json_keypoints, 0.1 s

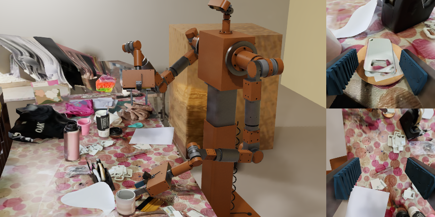R 463 9 303, 11 42 -90, 97 -24 1, 62. L 582 352 38, 78 -37 -50, -43 -90 0, 56. Camera 945 1677 904, -32 -88 -34, -94 34 0
{"right": {"points": [449.9, -41.0, 411.5, 423.2, 18.8, 302.8, 503.2, -1.0, 303.5]}, "left": {"points": [487.8, 396.6, 98.1, 565.6, 318.1, 37.9, 597.9, 386.5, 38.0]}}

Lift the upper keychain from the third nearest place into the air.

{"right": {"points": [448.2, -39.7, 407.2, 420.9, 19.7, 298.4, 501.0, -0.8, 298.5]}, "left": {"points": [482.6, 397.8, 111.6, 560.1, 319.2, 51.3, 592.6, 387.8, 51.3]}}
